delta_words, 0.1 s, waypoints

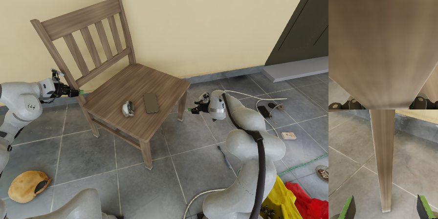R 234 915 854, -69 47 55, 62 0 79, 87. L -490 642 713, 49 55 68, 83 -5 -56, 56. Camera 1146, 2 75 66, 100 -2 0

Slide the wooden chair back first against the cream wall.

R right 1 down 2 near 4 tipright 1 open 1 L right 0 tipaway 0 close 41
